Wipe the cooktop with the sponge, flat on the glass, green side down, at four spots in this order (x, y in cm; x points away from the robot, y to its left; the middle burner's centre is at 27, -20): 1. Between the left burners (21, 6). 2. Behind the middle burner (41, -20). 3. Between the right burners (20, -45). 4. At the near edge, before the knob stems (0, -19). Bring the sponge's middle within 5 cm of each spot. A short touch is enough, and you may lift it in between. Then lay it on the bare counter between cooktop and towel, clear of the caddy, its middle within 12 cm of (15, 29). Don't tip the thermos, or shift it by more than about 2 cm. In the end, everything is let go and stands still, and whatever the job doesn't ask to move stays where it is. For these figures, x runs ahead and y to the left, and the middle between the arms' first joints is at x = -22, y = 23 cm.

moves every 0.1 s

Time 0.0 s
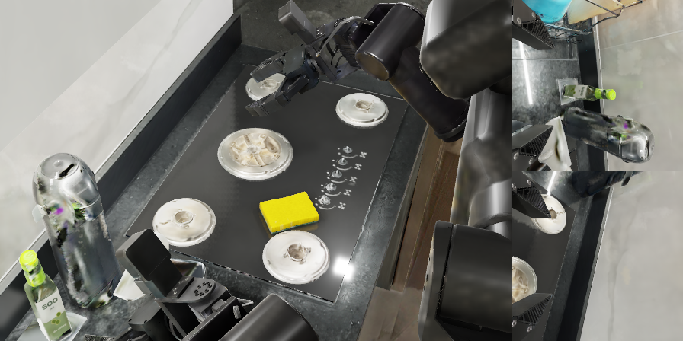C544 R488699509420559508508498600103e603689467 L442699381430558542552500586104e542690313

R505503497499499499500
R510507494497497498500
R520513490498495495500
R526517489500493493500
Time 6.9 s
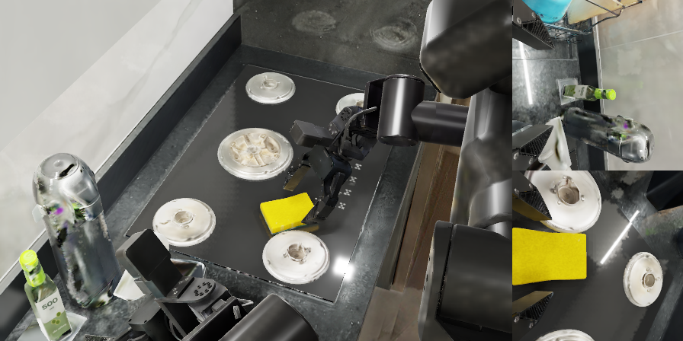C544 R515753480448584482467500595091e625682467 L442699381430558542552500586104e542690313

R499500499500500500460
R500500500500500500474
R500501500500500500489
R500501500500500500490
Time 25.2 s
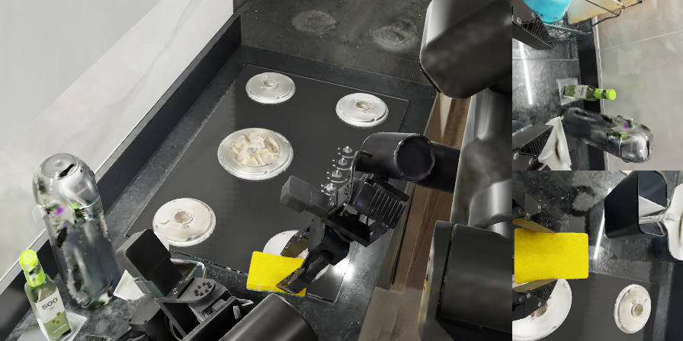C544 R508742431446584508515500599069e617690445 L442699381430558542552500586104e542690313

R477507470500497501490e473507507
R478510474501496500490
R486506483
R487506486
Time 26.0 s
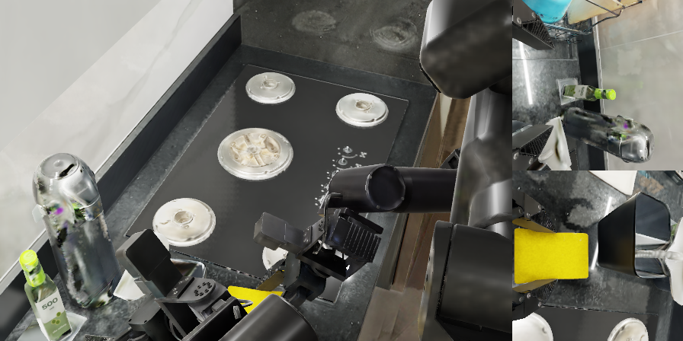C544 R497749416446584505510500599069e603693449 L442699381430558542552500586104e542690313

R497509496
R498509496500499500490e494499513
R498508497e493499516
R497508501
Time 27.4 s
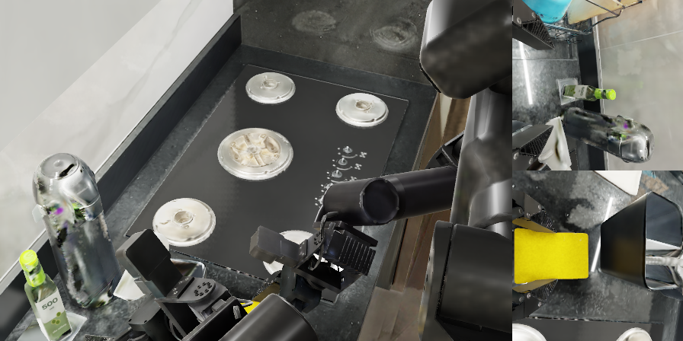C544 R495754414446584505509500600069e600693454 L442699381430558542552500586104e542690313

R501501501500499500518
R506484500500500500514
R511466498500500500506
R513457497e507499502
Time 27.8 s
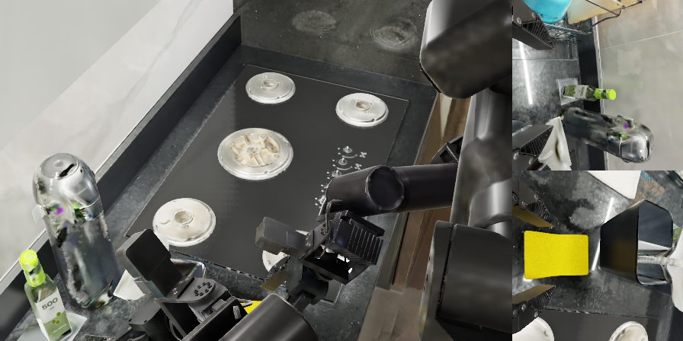C544 R499746414446584505509500600085e601693453 L442699381430558542552500586104e542690313

R513458497e505499501
R513459499
R513458499
R507475499
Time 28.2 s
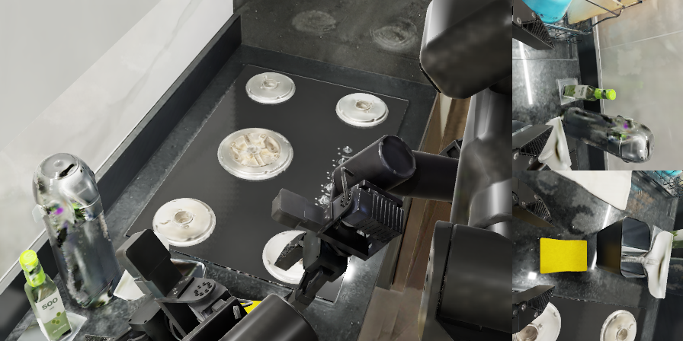C544 R504731414446584505509499600085e603693451 L442699381430558542552500586104e542690313

R501492499
R500500500
hold
hold
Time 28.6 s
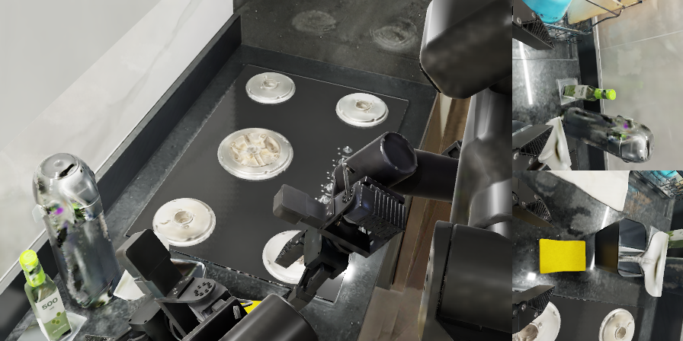C544 R504730414446584505509500600085e603693451 L442699381430558542552500586104e542690313

hold
hold
hold
hold
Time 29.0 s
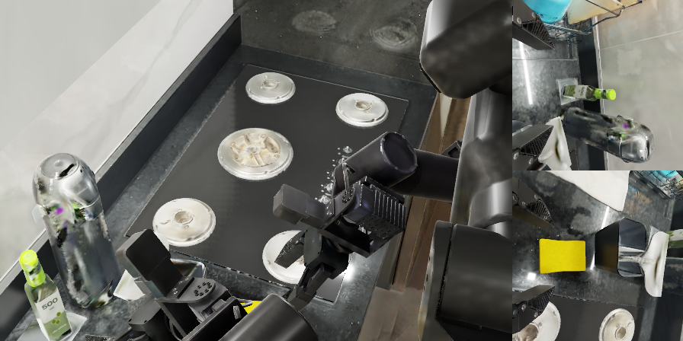C544 R504730414446584505509500600085e603693451 L442699381430558542552500586104e542690313

hold
hold
hold
hold
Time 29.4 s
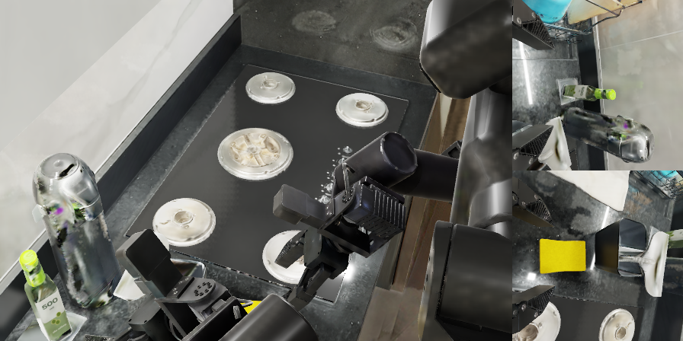C544 R504730414446584505509500600085e603693450 L442699381430558542552500586104e542690313

hold
hold
hold
hold
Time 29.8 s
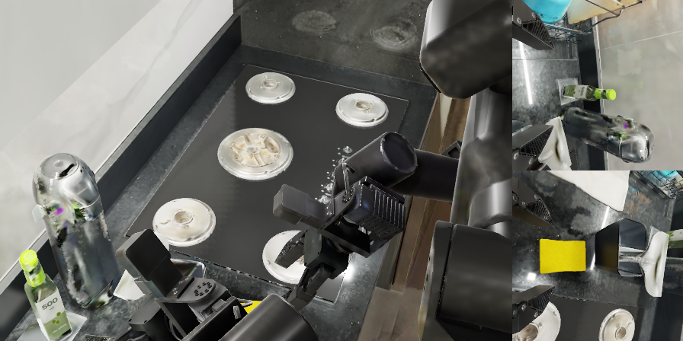C544 R504730414446584505509500600085e603693450 L442699381430558542552500586104e542690313

done
